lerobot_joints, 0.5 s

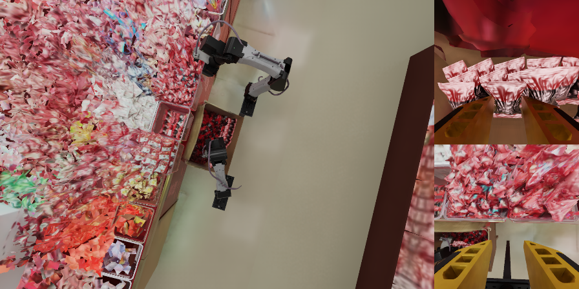R joints -1 70 81 -72 -1 -2, 276 -302 260, 49 2 -87, 3 -100 0, 40. L joints -64 142 35 16 1 -61, 92 111 -214, -1 1 -100, -5 -100 0, 34. Camera 95 114 1182, 2 -7 -100, -96 -29 0
{"right_j1.pos": -1.4, "right_j2.pos": 70.0, "right_j3.pos": 81.4, "right_j4.pos": -72.2, "right_j5.pos": -1.1, "right_j6.pos": -2.1, "right_grip.pos": 43, "left_j1.pos": -63.8, "left_j2.pos": 141.7, "left_j3.pos": 34.6, "left_j4.pos": 16.4, "left_j5.pos": 0.8, "left_j6.pos": -60.9, "left_grip.pos": 36}

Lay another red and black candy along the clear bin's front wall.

{"right_j1.pos": -1.4, "right_j2.pos": 70.0, "right_j3.pos": 81.4, "right_j4.pos": -72.2, "right_j5.pos": -1.1, "right_j6.pos": -2.1, "right_grip.pos": 42, "left_j1.pos": -63.8, "left_j2.pos": 141.9, "left_j3.pos": 34.6, "left_j4.pos": 16.4, "left_j5.pos": 0.8, "left_j6.pos": -60.7, "left_grip.pos": 28}
